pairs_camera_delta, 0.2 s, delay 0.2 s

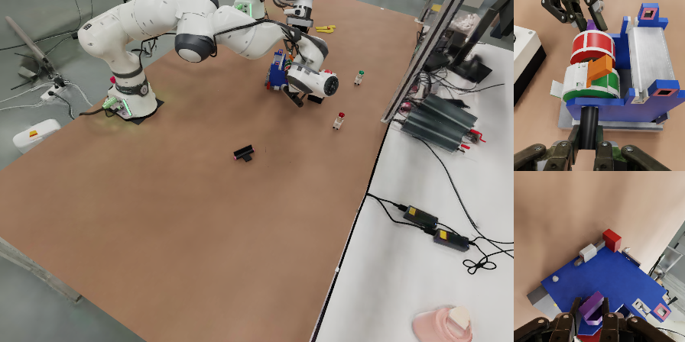R 149 -424 1299, -34 -36 87, -69 -53 -49, 26. L 180 -556 1395, -17 93 32, -98 -20 4, 20. Camera 863, 6 -60 -80

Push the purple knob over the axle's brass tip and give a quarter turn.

R: position x=-1 y=-2 z=+1 rotation rx=-3.3 ry=+10.9 rz=-8.5 grip=-26 | L: position x=+1 y=+0 z=+0 grip=-20
